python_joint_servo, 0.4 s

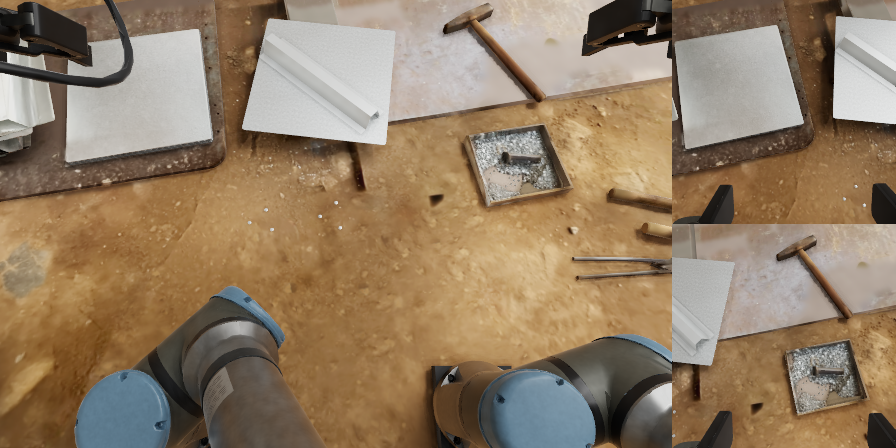R joints -74 -55 -110 -78 83 16, 379 -314 438, 48 0 -88, -2 -100 -1, 87. L joints -46 -54 -111 -85 72 41, 375 307 424, 47 -2 -88, -1 -100 2, 88. Camera 57 0 758, 35 -1 -94, 0 -100 1
right.servo_j([-1.285, -0.965, -1.922, -1.364, 1.453, 0.272])
right.gripper.move(0.087)
left.servo_j([-0.806, -0.942, -1.938, -1.486, 1.254, 0.711])
left.gripper.move(0.088)

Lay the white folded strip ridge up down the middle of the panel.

left.servo_j([-0.947, -1.003, -1.944, -1.403, 1.332, 0.524])
left.gripper.move(0.062)
